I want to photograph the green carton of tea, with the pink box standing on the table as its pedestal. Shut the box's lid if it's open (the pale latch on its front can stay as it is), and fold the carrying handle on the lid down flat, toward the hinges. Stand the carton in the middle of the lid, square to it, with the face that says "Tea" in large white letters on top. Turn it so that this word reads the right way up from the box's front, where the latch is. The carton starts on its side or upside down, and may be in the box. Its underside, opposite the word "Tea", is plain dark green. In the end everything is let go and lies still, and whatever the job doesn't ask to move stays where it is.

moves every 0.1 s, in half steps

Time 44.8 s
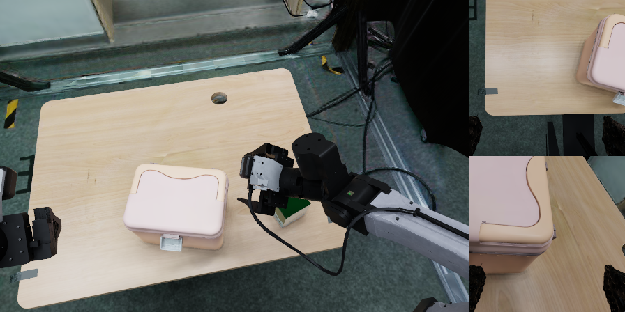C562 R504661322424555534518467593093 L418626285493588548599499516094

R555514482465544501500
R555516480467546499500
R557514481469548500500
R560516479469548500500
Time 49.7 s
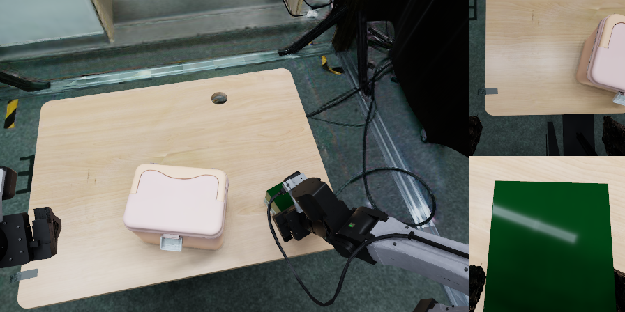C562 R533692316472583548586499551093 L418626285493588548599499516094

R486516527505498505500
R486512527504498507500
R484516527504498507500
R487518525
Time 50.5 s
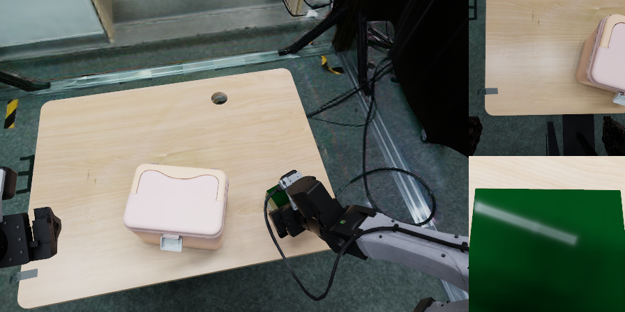C562 R532695319472582549586499550093 L418626285493588548599499516094

R489504516
R490504514
R492506514
R492506514
R492506514
R490506512
R490506512
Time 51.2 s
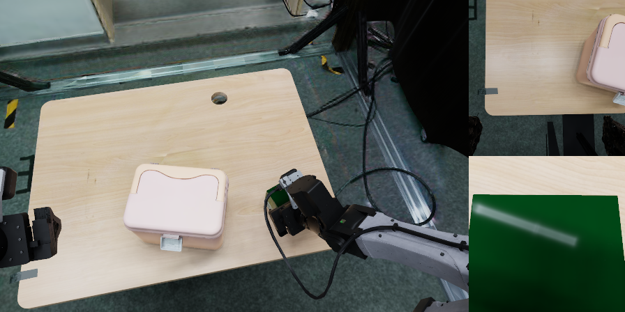C562 R532695320472582550587499550093 L418626285493588548599499516094

R492504508
R492502508
R492504506
R492504506
R492504506
R492504506
R492504506
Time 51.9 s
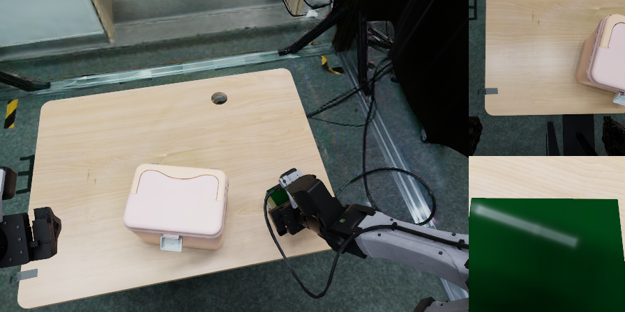C562 R531696321471582550586500550093 L418626285493588548599499516094

R495504505
R493502504
R495502505
R495502505
R495502503
R495502505
R495502505
R495502505
R495502505
R495502503500498500495 L506506510500492485500
R495502503500498500495 L513512520500484471500
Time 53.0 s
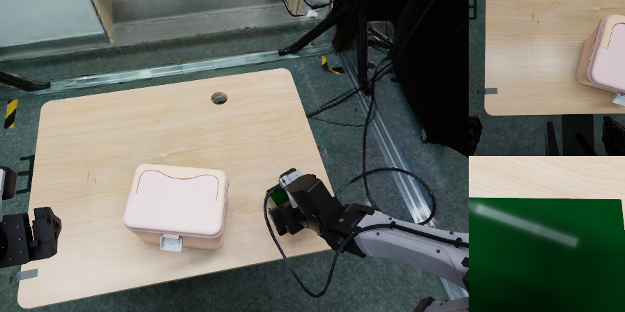C562 R531696321471582550586500551092 L418627285493588548599499516094

R495498503500498500490 L519518530497476458500
R495496503499498502490 L523518536497472451500
R495496503499498502490 L523514536498470448500
R495496503499500502490 L524506532500468448500
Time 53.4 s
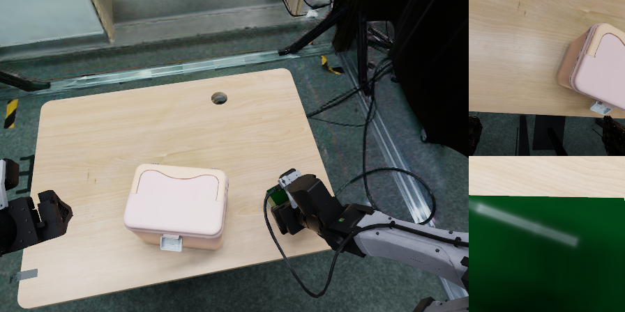C562 R531697321471582549586500551076 L421632290507590544593479529094

R496496505502500501490 L524502532498468448500
R496496505502500501490 L524500532498468448500
R495466505501500502490 L523500531495470449500
R493436504501498502490 L522502525494472453500
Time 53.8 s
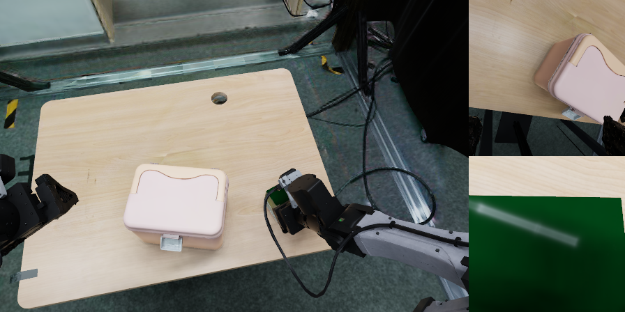C562 R531697321471582549586500551070 L423633294518588544583462542094

R491418504501498502495 L521498522495476459500
R480394511502500507495 L519496520494478461500
R470384519503500511495 L517496519494478461500
R466384520501502511505 L516496519494478461500
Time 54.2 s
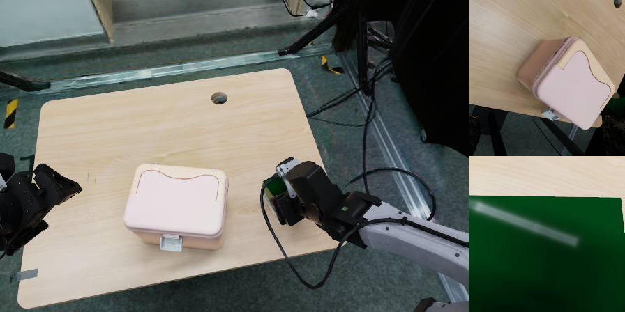C562 R528685324469581549586501552070 L425635297528585544569450553094

R477414508500502508500 L513496512494484469500
R476418504497502510500 L513496514494484469500
R473418501497502512500 L513496514494484469500
R461398508498504516500 L512496516493482465500
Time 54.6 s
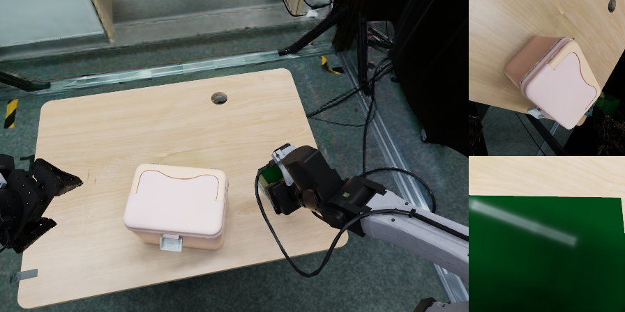C562 R524675326467581549586503551070 L426635299535583544558444560094

R464408509500504515500 L511496513493486471500
R465414505498504514500 L513494514494484469500
R468422495492504512500 L513494514492484469500
R462414494492502514500 L512494516491482464500
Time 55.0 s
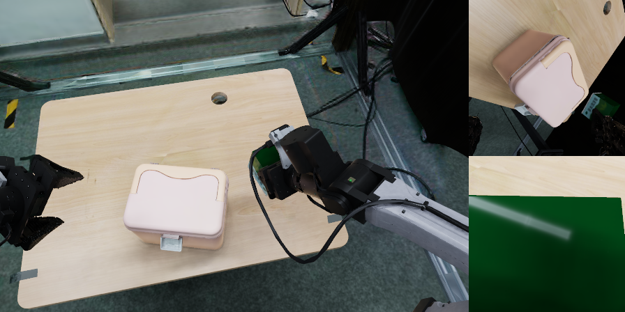C562 R520662330463577551586508550070 L427636301541580544547441565094

R465426492494502513500 L508496515492486471500
R459430491494500515500 L508496515492486469500
R455434490489500516500 L510492515490484468500
R444422493490500520500 L510492515489482464500
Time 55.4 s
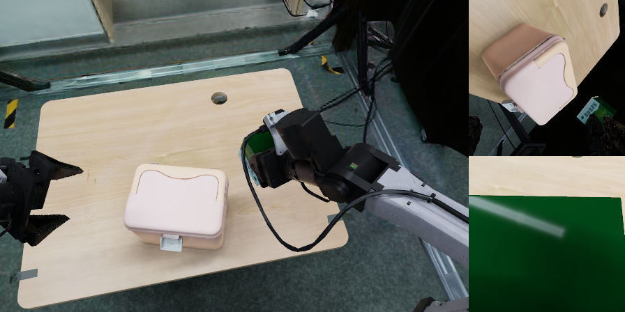C562 R514652331458576550586515549070 L428637303546577543535439571094

R453430491493502519500 L511492513490486468500
R448432492492502521500 L509494511490486468500
R442436492492502523500 L509492513488484468500
R428430499491500526500 L508492515489482464500
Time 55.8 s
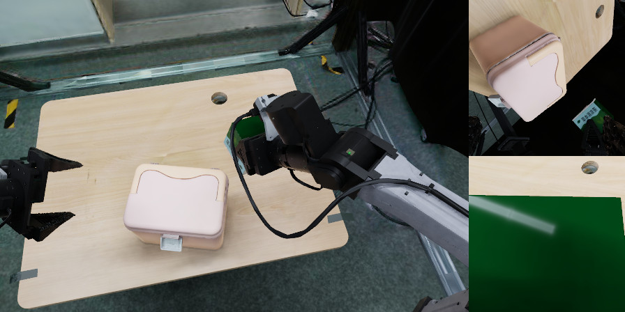C562 R506643333452572550585523548070 L428637305552574544523439576094

R440440494492500523500 L509492513490486468500
R435440494493500525500 L509492513490486468500
R431442495492500529500 L509492513489484466500
R415436499491500533500 L506492516487484463500
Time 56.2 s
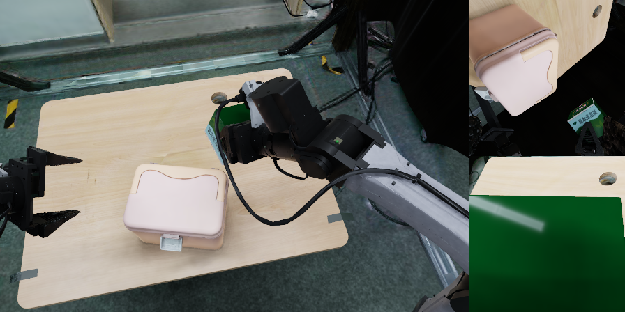C562 R497637335445568548582533547070 L429637307557570544511441580094

R428444497493500527500 L505492514488486468500
R424440496493498531500 L505492514488486468500
R421438493493498533500 L506490514488486468500
R408432493492496537500 L506488516487484463500
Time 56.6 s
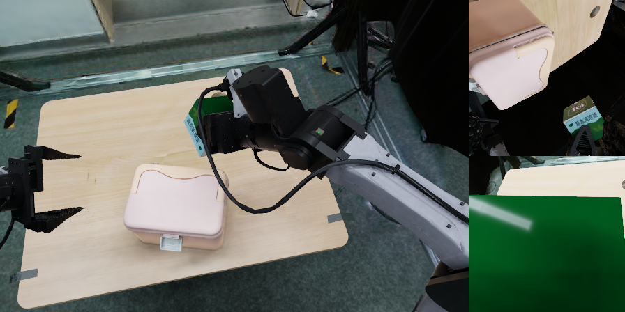C562 R487633336438564546578544545070 L429638309561565544499444583094

R419436492495496534500 L505490514488486468500
R416436487492494537500 L502490515487486465500
R411432486491494541500 L502490515487484465500
R398424486492494545500 L502490517486484461500
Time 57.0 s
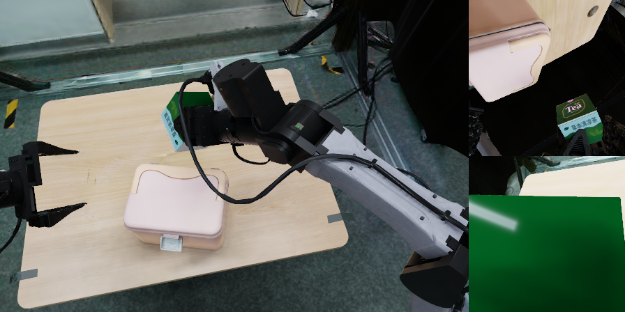C562 R477629337430559542572555543070 L429638311566561545487450586094

R389436482491492547500 L502490517483484458500
R386448477489490549500 L501490519483484458500
R388458477487490548500 L499490518483482458500
R396476479488490544500 L500486516481484457500
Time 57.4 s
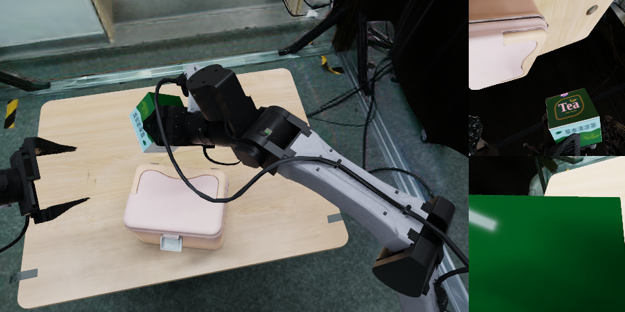C562 R462631335421551535562568539070 L429638313570554546474459588094

R406488480489490540500 L500486516483484458500
R415494478489490539500 L497490518483484458500
R431490481493492533500 L501490511483488462500
R444502478494492528500 L501490511486488467500
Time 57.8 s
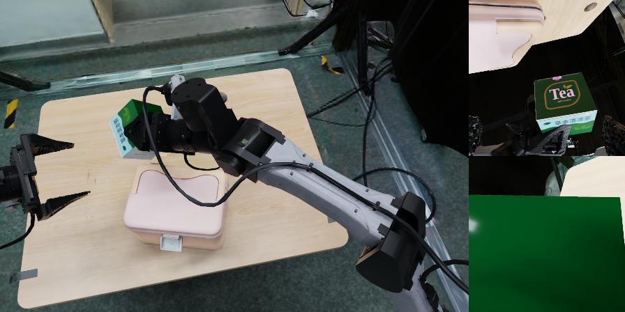C562 R453635334415544531553577536070 L428638316574548547464469588094

R453508476494492523500 L501492511488490470500
R458508478496494522500 L501492511489492472500
R460502479497494520500 L501496511489492474500
R464496480499494518500 L501498511490494475500
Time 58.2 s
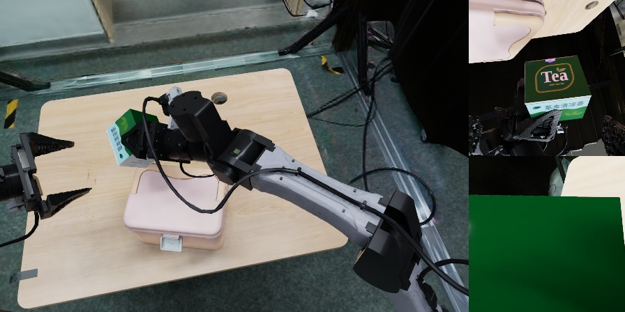C562 R450641333414542529550580533070 L428637316576545548460475588094

R466490480499494518500 L502496509492494477500
R469490479500494516500 L502496509493494479500
R470492479500494516500 L500498506493494479500
R470496479498494514500 L502500507493496479500
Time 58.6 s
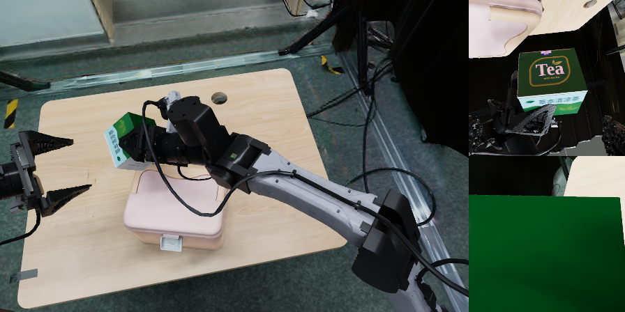C562 R448643332412539528547582533070 L428637318576543549457478587094

R470498479498494514500 L503500505491496479500
R472492480499494512500 L503502503491496481500
R476488481501494513500 L503504503493498481500
R478484483501494513500 L503504503494498484500
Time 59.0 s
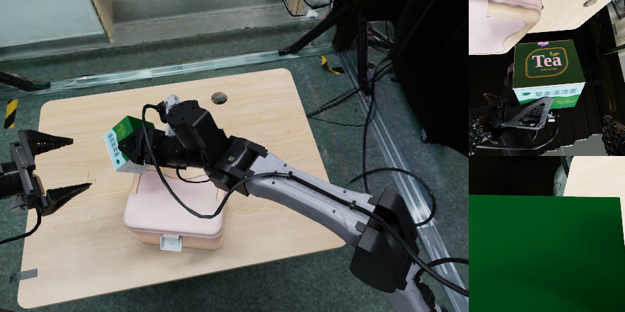C562 R447645332412539527546583532070 L428636318576542549455479587094

R480480484501494513500 L502504501494498484500
R480480484501494511500 L502504501494498484500
R480482484501494511500 L504504501494498484500
R481482484501496511500 L504504501494498484500
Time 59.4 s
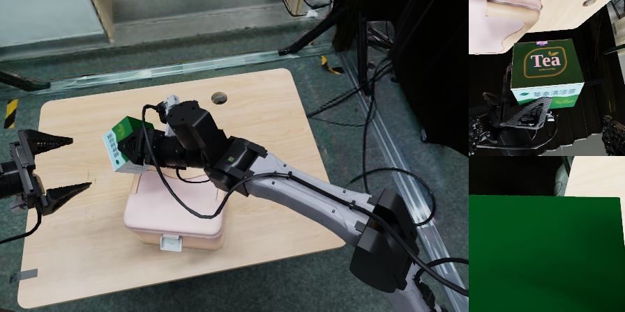C562 R447645332412539526546583532070 L428636318576542549455479587094

R481480484501496511500 L502504499494498484500
R481480484501496511500 L502504499494500484500
R481482484501496511500 L504504499494500484500
R481482484501496511500 L504504499494500486500
R481482484504496509500 L504502499494500486500
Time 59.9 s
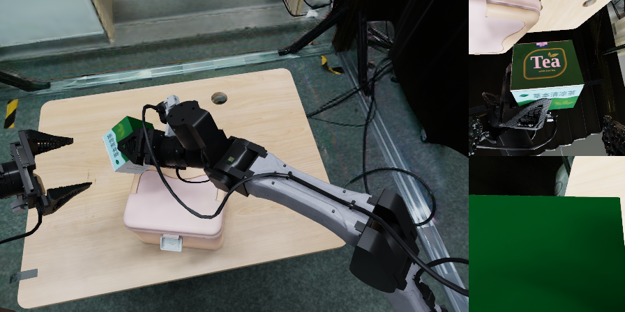C562 R447645332411538526545583532070 L428637319577541549455480587094

R481482484504496509500 L502502499494500486500
R481482484502496509500 L503502497494500486500
R481482484502496509500 L505500497494500486500
R481482484502496509500 L505500497495500486500
R481480484502496509500 L505498497495500486500
R481480484501496511500 L505498497495500486500
R483482487502496509500 L505500497495500486500
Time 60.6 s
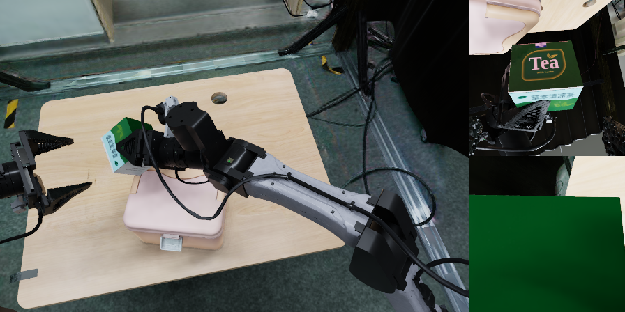C562 R446645331411538526545583532070 L428637319577541549455480587094

R486482490502496509500 L505498497495500486500
R488484492502498509500 L505498497495500486500
R488484492502498509500 L505498497495500486500
R488484492502498509500 L505498497495500486500
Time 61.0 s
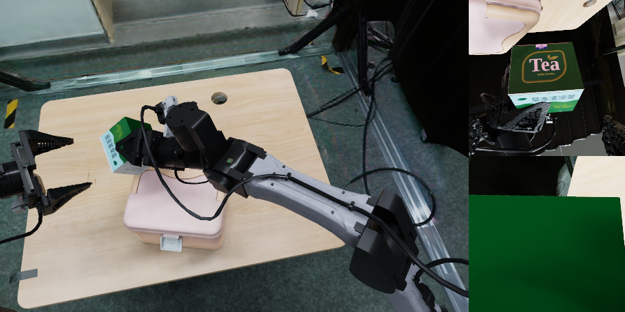C562 R446644331411537526544584532070 L428637319577541549455480587094

R488486492502498507500 L505498497495500486500
R488486490502498507500 L503500497495500486500
R490490491500498506500 L503502497494498490500
R491492493 L501500496496498493500
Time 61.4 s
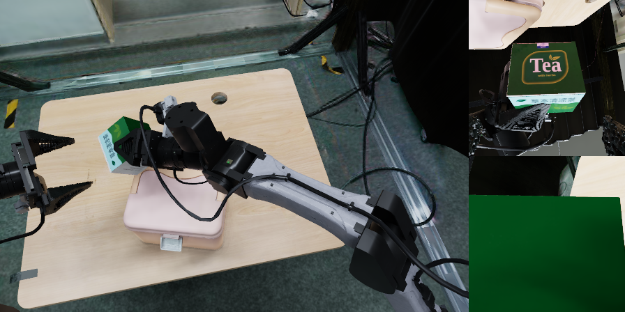C562 R446643331410536526543584533070 L428637319578538549454483587094

R491492493 L501500496
R493494494 L501500496
R493494494 L501502496
R493494494 L501502496
R493494494 L501502496
R493494494 L499502496
R493494494 L499502496
R493494494 L505512505495502495500
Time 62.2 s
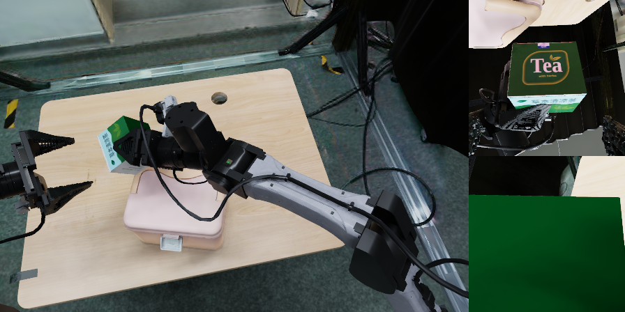C562 R445643331410535526543584532070 L429637319579538549454483587094

R493496494 L511522513496506493500
R495498495 L519528522496508491500
R497500497 L526528526498508491500
L539516525501508496500
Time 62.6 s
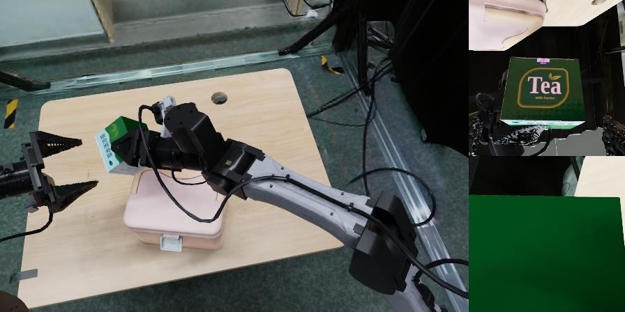C562 R445642330409534525541585533070 L429641321581536546455488588094

L543512526504504499500
L543516526
L540512528
L538492527510498503500
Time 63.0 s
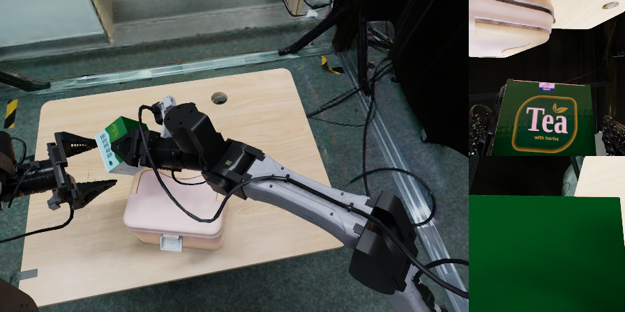C562 R445642330409534525541585533070 L437649325583535543457493590094

L533478524513498506500
L528472518513498506500
L520472512513498506500
L516476509511498505500
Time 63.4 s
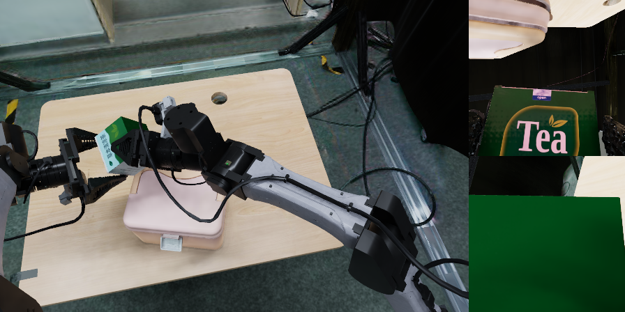C562 R445642330409534525541585533070 L440649328583534543457492590094

L517478507509498507500
L521478508510498507500
L521478508510498507500
L521478508510498507500
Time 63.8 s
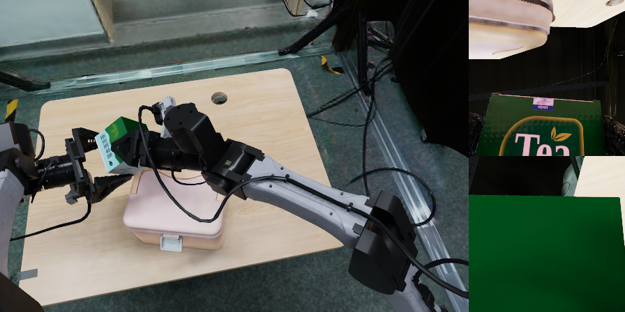C562 R445642330409534525541585533070 L443650329584534543456493590094

L514476508510498507500
L509476505510498509500
L506474502510498509500
L504474499510498509500
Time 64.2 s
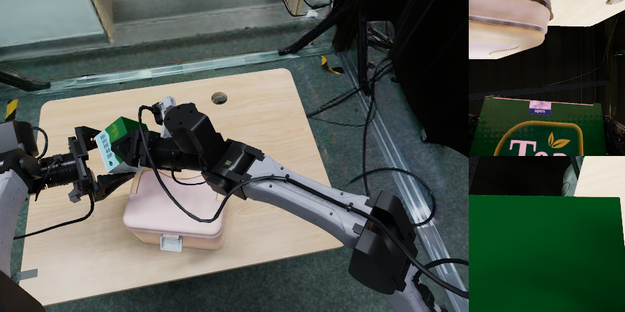C562 R445642330409534525541585533070 L444650330584533543456493590094

L504476499510498509500
L505476497510498509500
L505476497510498509500
L505474497508498508500
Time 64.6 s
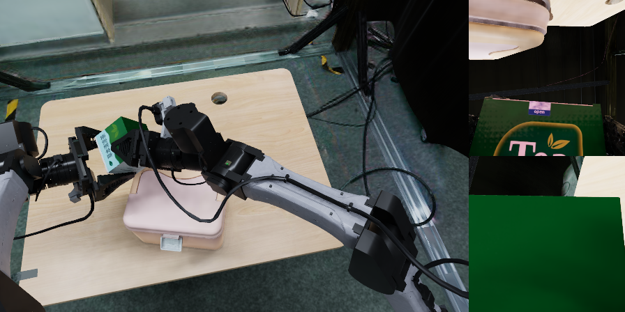C562 R445642330409534525541585533070 L444651330584533544456493590094

L505474497508500508500
L505474497510500509500
L505474497510500509500
L504474499510498509500
L504474499510498509500
L504474499510498509500
L505474497510500509500
L505474497510500509500
L505474497510500509500
L504474499510498509500
L504474499510498509500
L504476499508500508500
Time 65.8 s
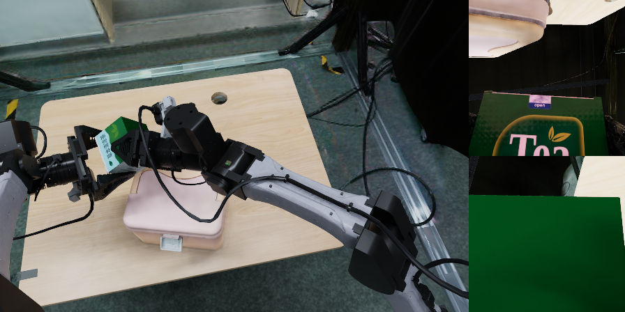C562 R445642330409534525541585533070 L444649330583533544456491589094

L504484499506500508500
L502486499506498508500
L502486501506498508500
L502486501506498508500
L502488499506498508500
L502486499506498508500
L502488499504498507495
L502488499504498507495
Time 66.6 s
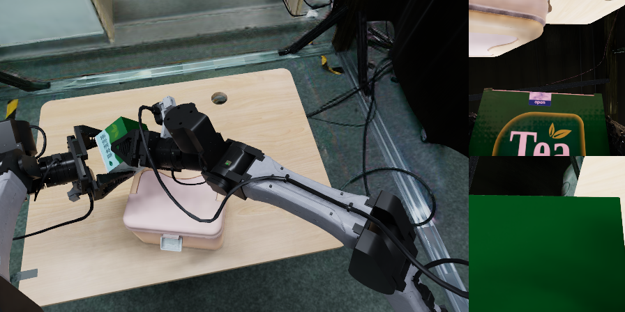C562 R445642330409534525541585533070 L444649330583533544456491589091

L502488499504498507490
L502488499504498507490
L504488499504500507490
L504488499505500505490
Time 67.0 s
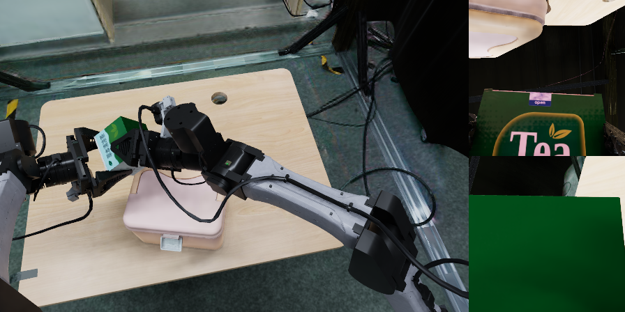C562 R444642330409534525541585533070 L444649330583534545456490589079

L504490501505500504490
L504490501505500504490
L504490501505500504495
L504490501505500504495
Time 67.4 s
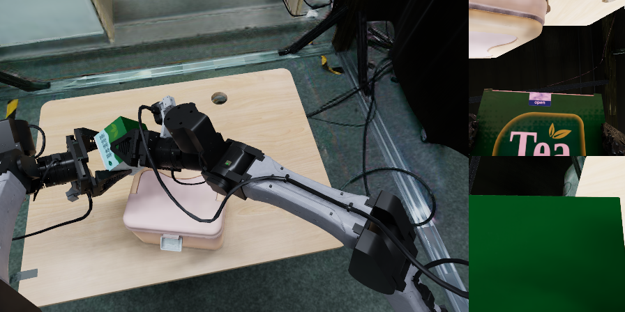C562 R444642330409534525540585533070 L444649330582535545456490589077

L504490501505500504495
L504492501505500504505
L504492501
L504490501
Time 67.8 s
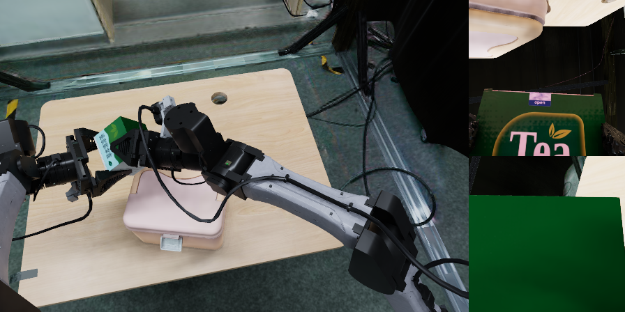C562 R444642330409534525540585533070 L444649329582535545455490589077

L504492501
L504492501
L504492501
L504492501
L504492501
L504492501
L504492501
